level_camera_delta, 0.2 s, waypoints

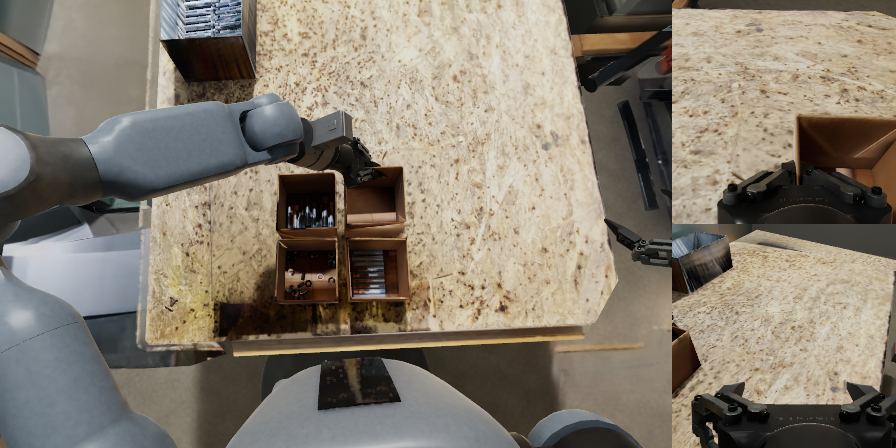R 455 602 168, -36 60 72, 89 -1 45, 103. L 97 783 280, 66 75 3, 5 0 -100, 3. Camera 861, 0 98 22, 100 0 0

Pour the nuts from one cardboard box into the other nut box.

L500500500500500500537
